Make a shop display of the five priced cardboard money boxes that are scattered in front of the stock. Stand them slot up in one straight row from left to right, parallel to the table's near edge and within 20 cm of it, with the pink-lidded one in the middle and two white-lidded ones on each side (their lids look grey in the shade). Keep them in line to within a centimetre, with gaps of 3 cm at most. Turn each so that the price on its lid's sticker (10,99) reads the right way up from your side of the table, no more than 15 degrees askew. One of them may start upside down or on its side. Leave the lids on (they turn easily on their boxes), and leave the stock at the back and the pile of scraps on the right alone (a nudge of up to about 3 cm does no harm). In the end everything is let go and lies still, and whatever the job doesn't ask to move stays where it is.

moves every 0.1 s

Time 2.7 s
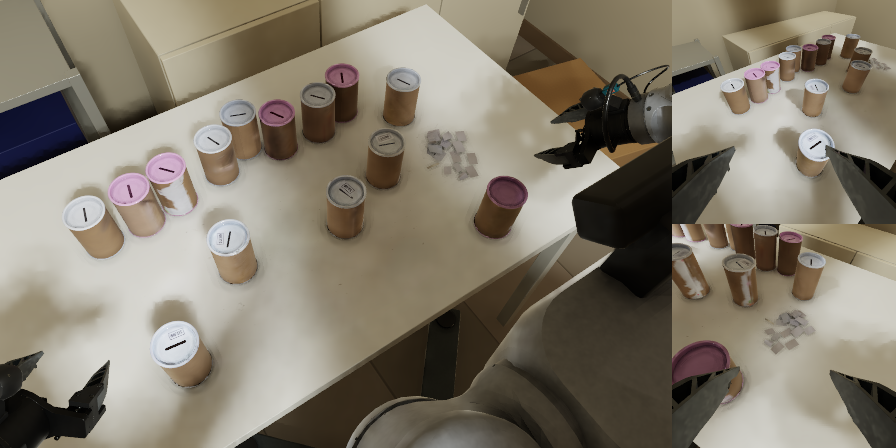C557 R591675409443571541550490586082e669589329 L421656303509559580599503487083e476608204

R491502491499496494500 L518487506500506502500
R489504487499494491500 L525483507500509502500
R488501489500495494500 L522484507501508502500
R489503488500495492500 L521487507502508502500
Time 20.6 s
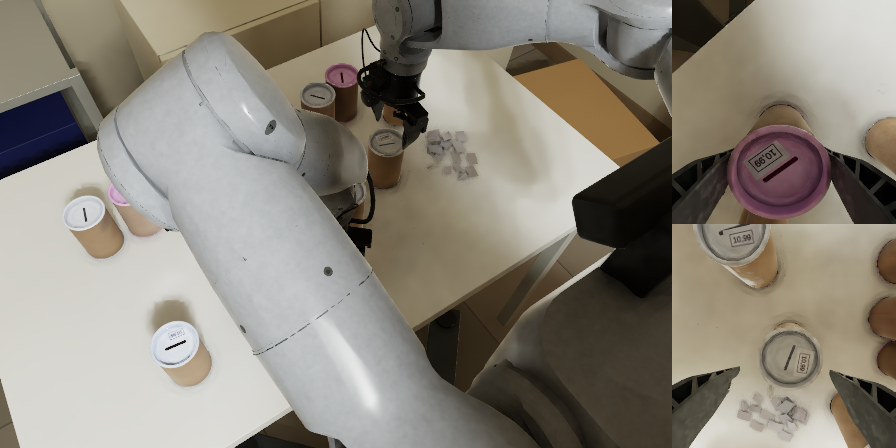C557 R525681418497600497447501585081e593596384 L495694357500600500400500508071e477567313

R497500504504498495500 L500505501
R497499501 L499502501
hold
hold
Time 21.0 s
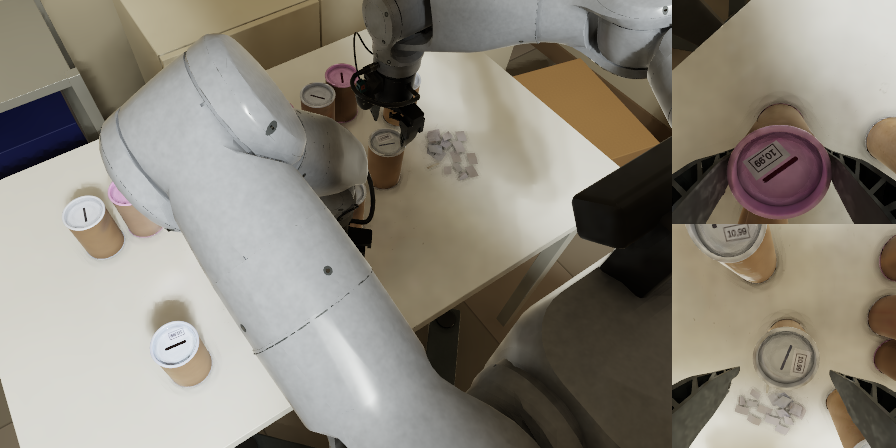C557 R524681418500600500446500584081e590595384 L495695357500600500400500508071e477568313

hold
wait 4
L500501500500500500514
L500501500500500500512
L500501500500500500508
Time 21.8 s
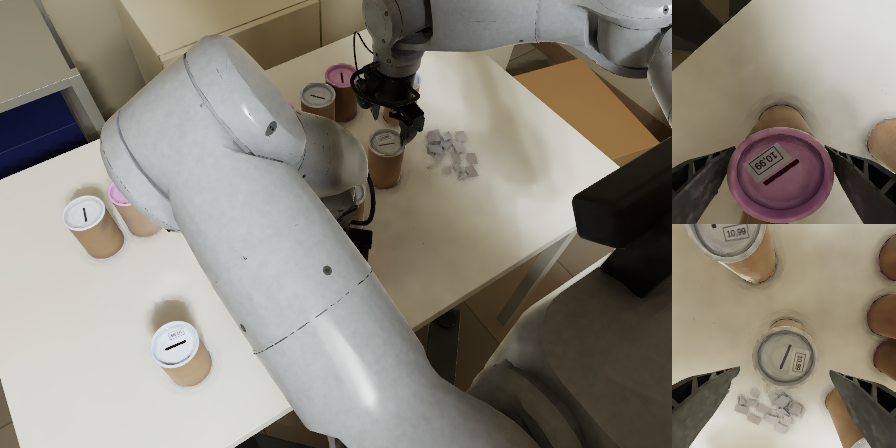C557 R524681418500600500446500584081e590595384 L495695357500600500400500508081e477567313

hold
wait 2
L500485500
L500470500
L500462502
